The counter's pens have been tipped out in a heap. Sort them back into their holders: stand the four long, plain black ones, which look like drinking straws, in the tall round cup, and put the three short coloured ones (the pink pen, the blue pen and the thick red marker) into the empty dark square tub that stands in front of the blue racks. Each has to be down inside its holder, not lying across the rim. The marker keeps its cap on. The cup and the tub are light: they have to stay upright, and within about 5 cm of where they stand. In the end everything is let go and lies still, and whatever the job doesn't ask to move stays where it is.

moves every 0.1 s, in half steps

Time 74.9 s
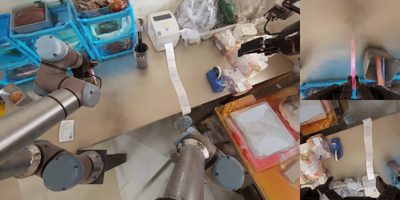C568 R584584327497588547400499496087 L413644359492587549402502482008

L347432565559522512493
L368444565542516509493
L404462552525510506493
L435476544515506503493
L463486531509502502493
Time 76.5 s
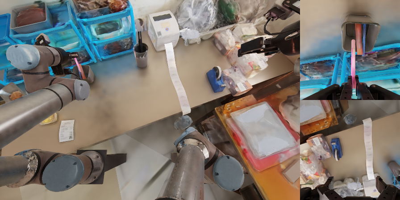C568 R584584327497588547400499496087 L393637371493572569400500490008

L500598502527502501493
L501626494525500502493
L502628491519500503493
L500620490511500502493
L501598492506500501493
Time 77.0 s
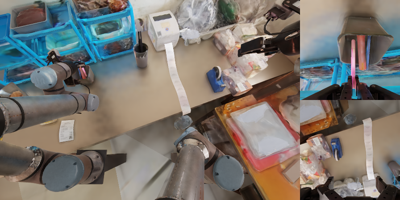C568 R584584327497588547400499496087 L393653372493563577400500491008

L501576494
L501552496500500500516
L502534498500500500516
L500522498500500500516
L500512498500500500516
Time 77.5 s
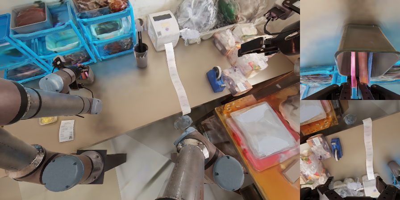C568 R584584327497588547400499496087 L393661371493562578400500491017

L500508498500500500513
L500504498
hold
hold
L502492487
L502482477
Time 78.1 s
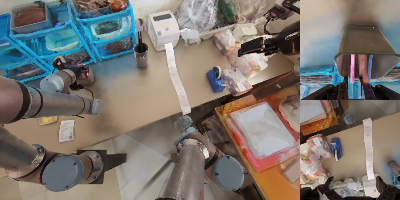C568 R584584327497588547400499496087 L393661371493563578400500491024

L505452448490500500500
L508424423482500499500
L510392401465500496540
L512372386453500496540
L509392405458500495540
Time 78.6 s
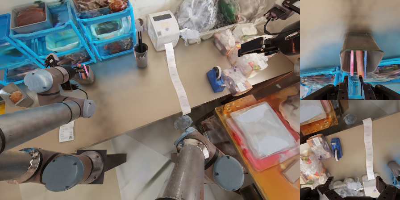C568 R584584327497588547400499496087 L394650360493572570400500491027

L509396415463500497540
L506400424469500498540
L505418440479500498540
L504434455486500499529
L503456471492500499524
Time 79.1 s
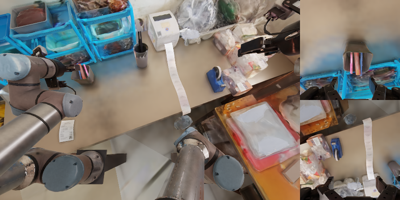C568 R584584327497588547400499496087 L395637349494581558400500490072

L503472483496500499521
L502484491498500498510
L504490497
L502494500
L502494500
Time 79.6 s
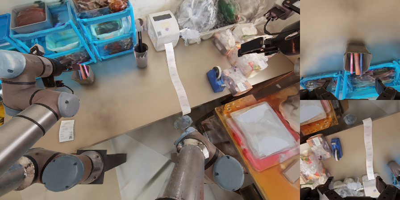C568 R584584327497588547400499496087 L395635348495582556400500491088

L500496500
hold
hold
hold
hold
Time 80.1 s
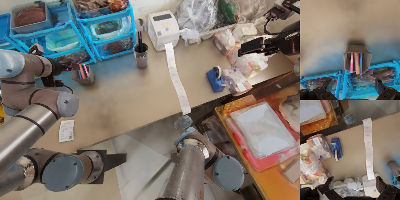C568 R584584327497588547400499496087 L395635348495582557400500490088

hold
hold
hold
hold
hold
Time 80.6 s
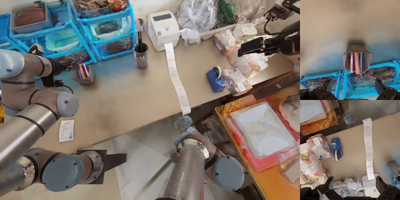C568 R584584327497588547400499496087 L395634348495582557400501490088

hold
hold
hold
hold
hold
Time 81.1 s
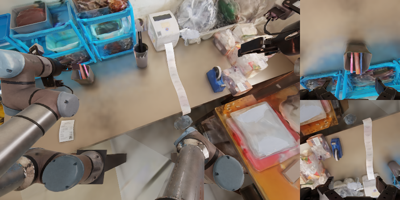C568 R584584327497588547400499496087 L395635348495582557400500491088

done
